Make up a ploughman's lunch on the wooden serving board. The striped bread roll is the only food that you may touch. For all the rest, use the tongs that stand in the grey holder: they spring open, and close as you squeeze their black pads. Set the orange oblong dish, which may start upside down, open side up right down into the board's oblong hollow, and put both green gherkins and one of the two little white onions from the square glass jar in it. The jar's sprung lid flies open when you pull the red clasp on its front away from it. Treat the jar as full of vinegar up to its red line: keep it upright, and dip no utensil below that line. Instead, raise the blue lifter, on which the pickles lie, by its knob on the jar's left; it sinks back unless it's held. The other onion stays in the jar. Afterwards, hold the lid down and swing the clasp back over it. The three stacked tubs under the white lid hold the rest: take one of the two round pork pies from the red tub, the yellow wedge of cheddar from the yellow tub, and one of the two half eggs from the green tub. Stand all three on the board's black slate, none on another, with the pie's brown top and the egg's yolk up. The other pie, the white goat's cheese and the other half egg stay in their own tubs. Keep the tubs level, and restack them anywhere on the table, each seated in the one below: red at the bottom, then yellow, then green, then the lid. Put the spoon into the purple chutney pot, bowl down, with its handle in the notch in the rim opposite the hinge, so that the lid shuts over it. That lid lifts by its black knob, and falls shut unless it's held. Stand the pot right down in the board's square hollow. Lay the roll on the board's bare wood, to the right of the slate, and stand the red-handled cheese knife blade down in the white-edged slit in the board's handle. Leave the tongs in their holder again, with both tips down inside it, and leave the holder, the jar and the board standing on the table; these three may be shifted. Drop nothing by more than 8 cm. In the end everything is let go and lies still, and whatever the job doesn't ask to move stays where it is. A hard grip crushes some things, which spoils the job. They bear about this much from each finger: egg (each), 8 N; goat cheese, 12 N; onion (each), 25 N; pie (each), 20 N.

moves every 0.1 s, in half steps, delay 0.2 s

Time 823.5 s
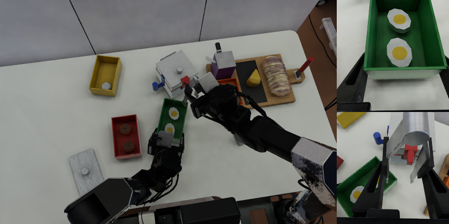C571 R515688333449551569580500560046 L501722309519545587598499480082

R464518486500492498500 L498508500
R468518488500492500500 L498508500
R473516489500494498500 L498506500
R479516492498496498500 L498506500
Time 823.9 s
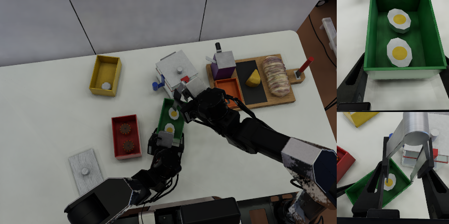C571 R508689330444551566576500565046 L501722309519545587598499479082

R481516493498494498500 L498504500
R483512493 L498504500
R483512493 L498504500
R481510493500496500500
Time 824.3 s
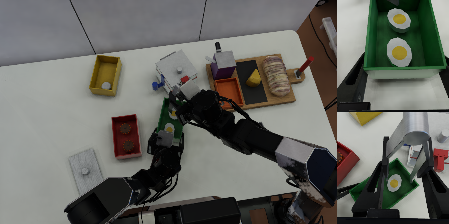C571 R505692329443552564575499567046 L501722309519545587598499479082

R487508496
R492506499
R496504501
R496502499
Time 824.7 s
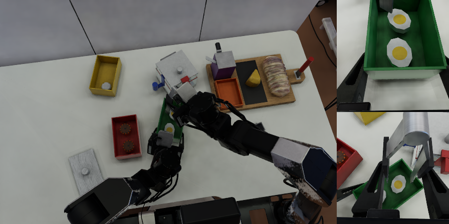C571 R503693328442551563573499568046 L501722310519545587598499479082

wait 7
R500498498500484500500
R503496496502468498500
R510494502502464500500
R517490505502466500500
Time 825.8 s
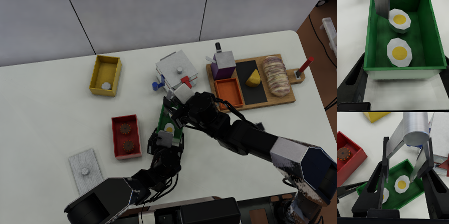C571 R500693326436552557566499575046 L501722310519545587598499479082

R517512507502476500500
R515536509500488500500
R511560506
R508576503
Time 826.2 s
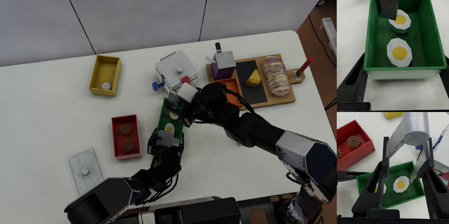C571 R501694325425551543548497588046 L501722310519545587598499479082

R506562501
R504542501
R502518500498500500494
R502504500500500500494
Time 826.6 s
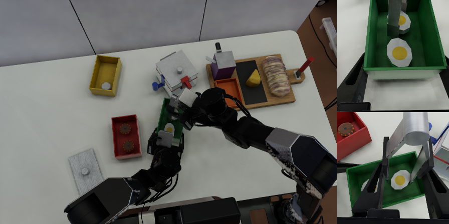C571 R502704326425552541547497588046 L501722310519545587598499479082

R504502501500500500487
R504502501500500500487
R504502501500500500487
R504502501500500500494
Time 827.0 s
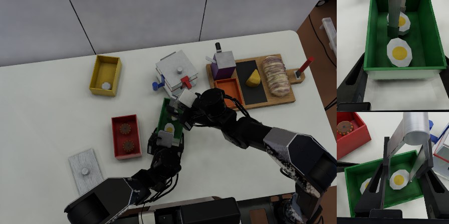C571 R502705326425552542547497588042 L501722310519545587598499479082

R504502501500500500494
R502472500500500500494
R502442500500500500504
R500414502
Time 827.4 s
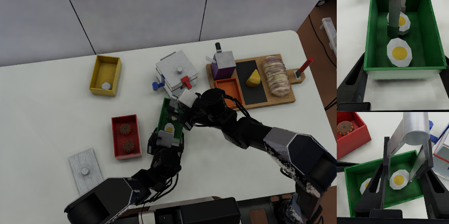C571 R502705326425552541547498588042 L501722310519545587598499479082

R497396504505500505500
R497426504505500505500
R495458503505500505500
R498486502
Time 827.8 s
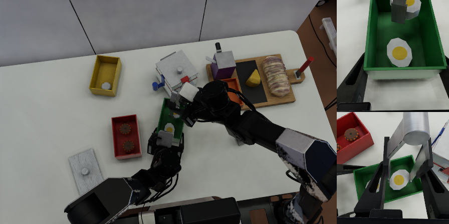C571 R503694326426553541547498588042 L501722310519545587598499479082

R498494500
R498494502
R498494500
R498496500
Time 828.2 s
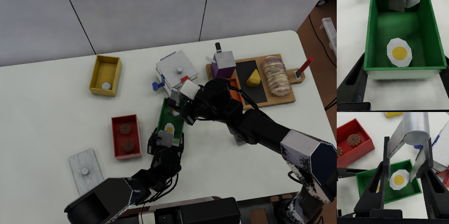C571 R503691326425552541547498588042 L501722310519545587598499479082

hold
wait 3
R529494509500510500500
R558490516500520500500
R574484521500526502500
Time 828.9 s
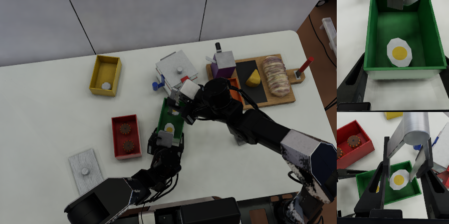C571 R503691326425552542547497588042 L501722310519545587598499479082

R579478522500528502500
R581480522502530502500
R578482519502528502500
R576486519502526500500 L500470500
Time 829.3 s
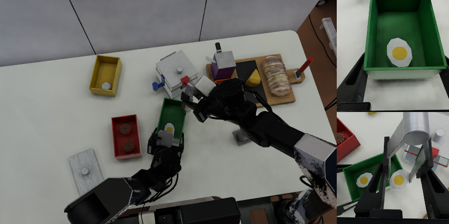C571 R515689329433552553561498580042 L501722310519545587598499479082

R574488521500526500500 L500440500500498500490
R576492521500526502500 L500416500502496498490
R555494513500518502500 L504422503507496493490
R558496514500520500500 L493418505508496491490
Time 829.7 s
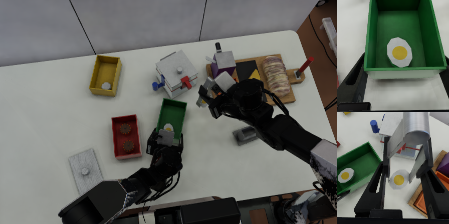C571 R528688333443552563573498568042 L499720309516549585598503480082

R568496518500524500500 L478420500505494493490
R576498519500528500500 L469408503507494493490
R578498519500528500500 L450424506510492491490
R576496519502526502500 L432452505508492491490
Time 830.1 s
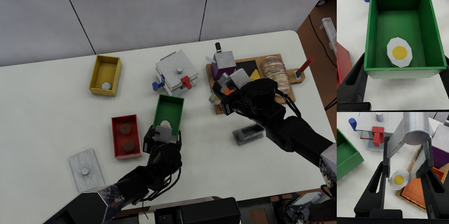C571 R539688336452552570581498558042 L497709309514550586598503482082

R578496519502528502500 L423472501505494495490
R556498514500520500500 L445478501505496497490
R555500513500518500500 L447476503507494495490
R562506517500522500500 L438476504507496493490
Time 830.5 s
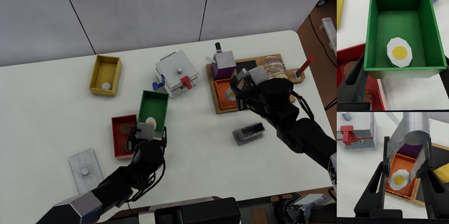C571 R552688339463552577590498544042 L485704309511549587599502486082

R576510519500528500500 L420476503507492495490
R555508513500520500500 L443476502507494495490
R551514513500518500500 L445476503509494495490
R556520514500520502500 L437478501507496495490
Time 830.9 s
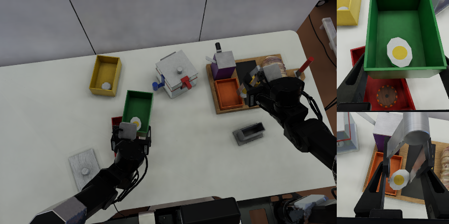C571 R563689342474552581595497532042 L473704309509549587599502489082

R566530515498524502500 L418478502507492495490
R551522511498518500500 L443476502509494497490
R527532507498510500500 L443476502509492497490
R510544504 L437478501509496497490
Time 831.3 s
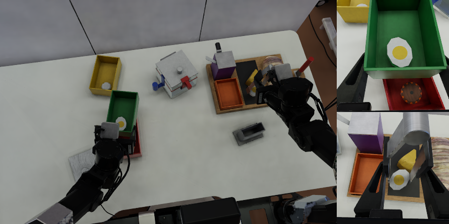C571 R572691344483551584598498521042 L461704309507549587600501492082

R504558501 L418476502509492497490
R504546499 L443476502509492497490
R502532498 L443476502509492497490
R502522500 L437480503508496499490
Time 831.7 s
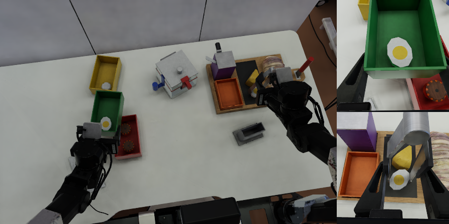C571 R574698345485551585598498519042 L450704309505549587600500495082

R502520500 L416480502508492499490
R502518500 L441478502508492499490
R502512500498502500514 L441476502510492502490
R502506500498502500505 L435478503508496501490
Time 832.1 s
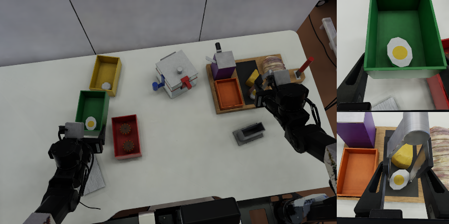C571 R574701345485551585598498519042 L438704309503549587600499497082

R502506498 L416480504508492501490
R500508498 L440480504508492501490
R500508498 L442484504508492501490
R500506498 L436488505508496501490
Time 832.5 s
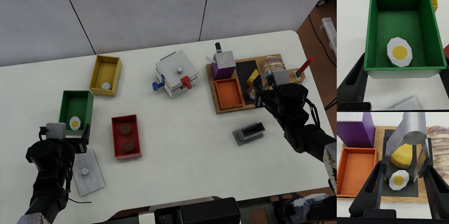C571 R574701345485551585598498518049 L426703309500549587600499500082

R502506500 L416488506508492503490
R502504500 L440488506508494503490
R500476500 L442492504508494503490
R500448500 L436494505508496503490
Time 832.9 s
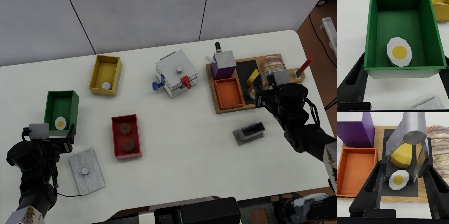C571 R574701345486551585598498518049 L414705309498548587600498503082

R500424500 L418498504506492503490
R499428504508498501500 L442496504506494503490
R497444504508498501494 L444498505505494505490
R500464500506500501494 L438500506507496505490
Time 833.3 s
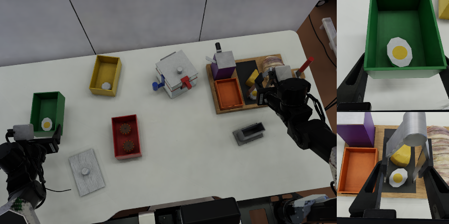C571 R574695345486555583598498518049 L403707309495548587600498507082

R500468500504500501495 L422506505507494505490
R500472502 L442502504505494505490
R500478502 L444502505503494505490
R498484502 L436500505505496505490
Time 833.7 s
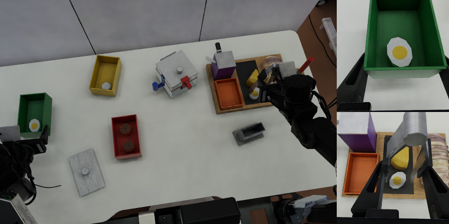C571 R574691345486554583598498518046 L392711309493548587599498510082

R498488500 L422506505505494505490
R500488500 L444504505505496505490
R500488500 L461518505505498505490
R500488500 L466534506505500507490
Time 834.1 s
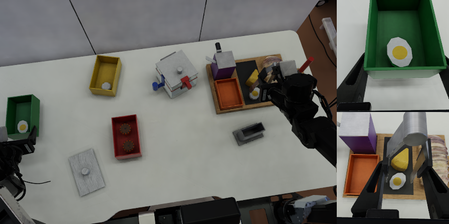C571 R574690345486554583598498518046 L380715309490548587599497513082

R500490502 L473534503503498505490
R500494502 L490526500
R500496502 L498510502
L500504502504500503516
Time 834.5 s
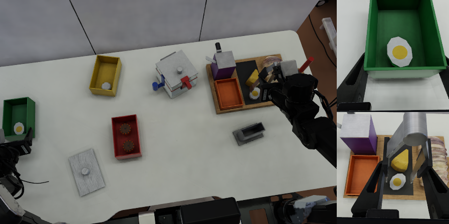C571 R574689345486553584598498518046 L375722310488547587599499514082

L500504500502500502516
L500502500500500502513
L500494502
L500492502
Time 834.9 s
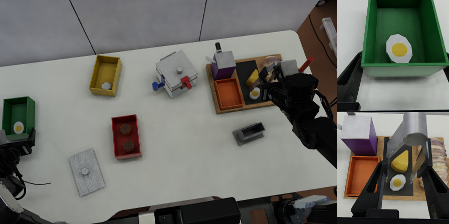C571 R574688345486552584598498518046 L375723310488546588599499514096

L500492502
L500494502
L501478492
L503466484
L501458482
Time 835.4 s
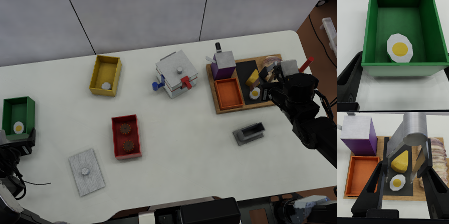C571 R574688345486552584598498518046 L375723310488546588599500514096

L500464486
L500472488
L502478490
L499480492
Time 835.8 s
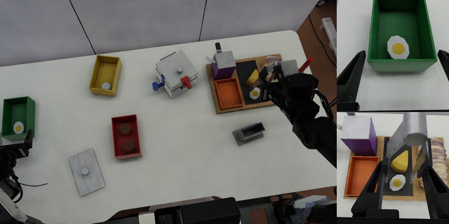C571 R574688345486552584598498518046 L375718307487546588599500514096

L499482494
L499482494
L501482492
L501484494
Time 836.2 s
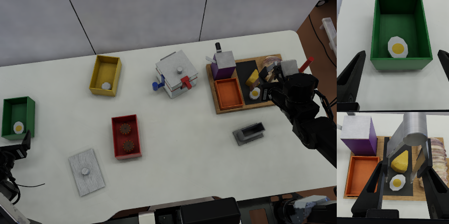C571 R574688345486552584598498518046 L375715305487546588599500514096

L500490498
L500496500
L500496500
hold
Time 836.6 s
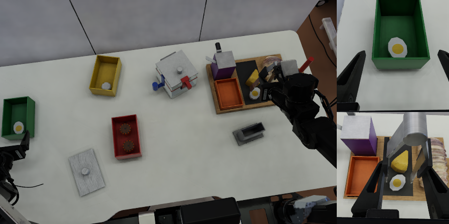C571 R574688345486552584598498518046 L375713304487546588599500514096

hold
hold
hold
hold
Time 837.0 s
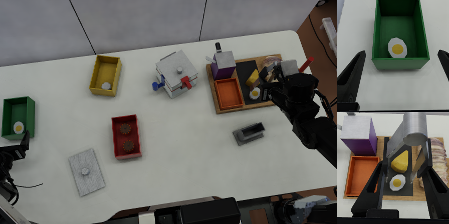C571 R574688345486552584598498518046 L375713304487545588599500514096

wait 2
L529500495
L559498490
L581498488
L560498494
L560498494
L566500491
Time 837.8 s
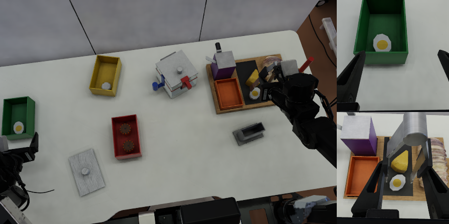C571 R574688345486552584598498518046 L384712302487545588599501515096

L583498490
L560498494
L562498494
L568498491
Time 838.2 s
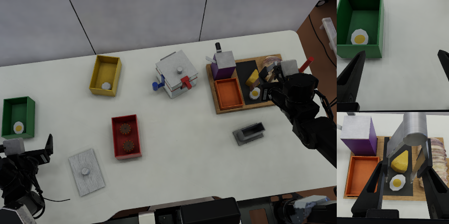C571 R574688345486552584598498518046 L396711301486545588599501515096

L583496488
L560496492
L562498492
L568498491
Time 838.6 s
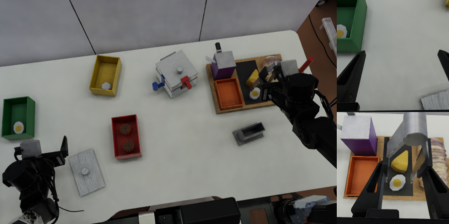C571 R574688345486552584598498518046 L408711299486545588599501515096

L585496490
L562496492
L564498493
L569502489
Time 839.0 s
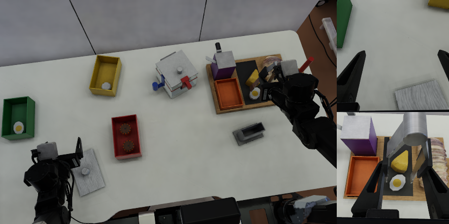C571 R574688345486552584598498518046 L420710298486545588599501516096

L588500487
L564500491500506498500
L564500491500506498500
L569502489
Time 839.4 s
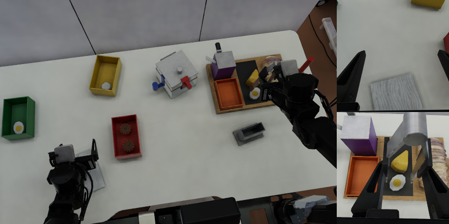C571 R574688345486552584598498518046 L431709296486544588599500516096

L587500489498508500500
L566498493500508500500
L564498493500506500500
L569502489
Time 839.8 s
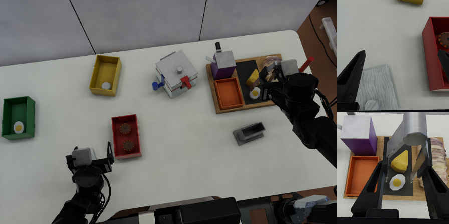C571 R574688345486552584598498518046 L443709294486544588599499516096

L579502491498506502500
L564502493498506502500
L551506497
L543510499
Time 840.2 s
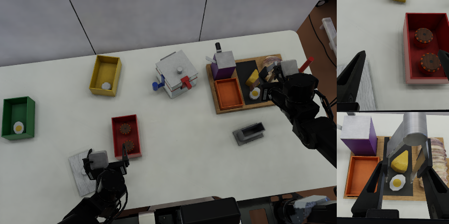C571 R574688345486552584598498518046 L454709292486545588599499516096

L536514500
L528512501
L522510500
L520508501
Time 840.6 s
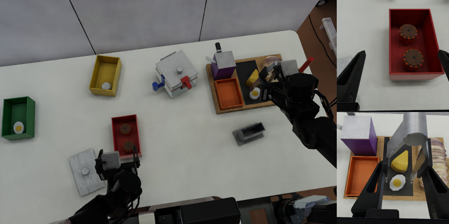C571 R574688345486552584598498518046 L462710292487545588599499515096

L518510499
L518510499
L518508499
L514506500
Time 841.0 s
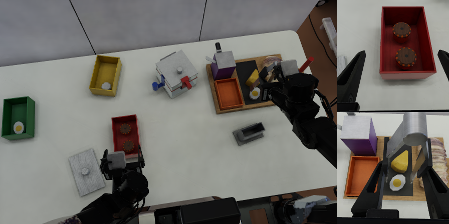C571 R574688345486552584598498518046 L465711292487545588599499515096

L508504499
L502504498
L502504498
hold
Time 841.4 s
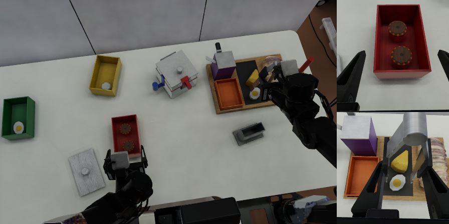C571 R574688345486552584598498518046 L467711293487545588599499514096

hold
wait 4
L498520512
L498538522
L492556525
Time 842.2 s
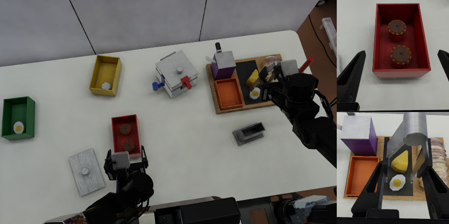C571 R574688345486552584598498518046 L467712293488545589599499514096

L490556523
L492534513
L493520507
L495508505
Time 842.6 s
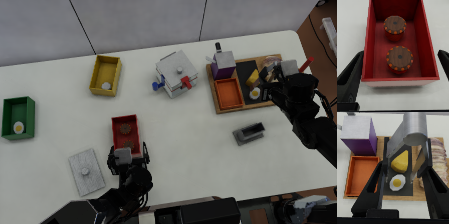C571 R574688345486552584598498518046 L467720297488545589599499514096

L495506503500498500463
L496504501500498502463
L498502502500500502476
L500502500500500500479
